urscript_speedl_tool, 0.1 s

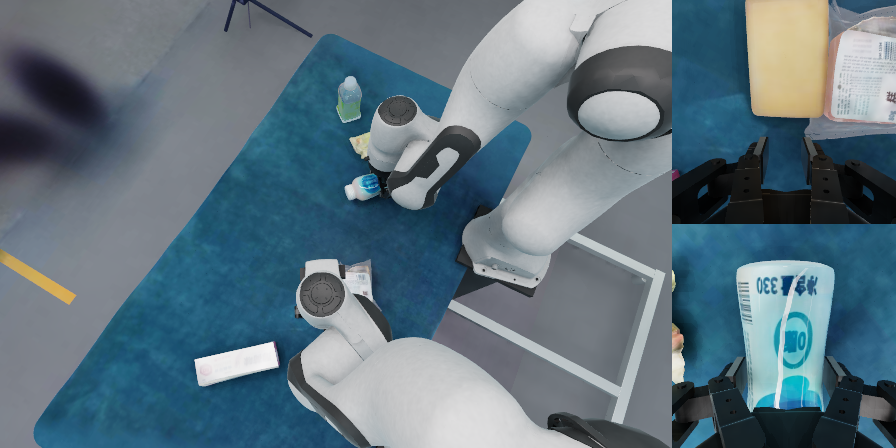R 117 948 414, 0 100 0, 34 0 -94, 60. L -18 915 73, 0 100 -1, 100 0 8, 28. Camera 989, 0 95 30, 100 0 0

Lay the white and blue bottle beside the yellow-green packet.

speedl(in_tool([0.002, 0.002, 0.010, 0.00, 0.00, 0.00]), a=5) # right
rq_move(195) # right
speedl(in_tool([0.003, 0.005, 0.002, 0.00, 0.00, 0.00]), a=5) # left
rq_move(172) # left
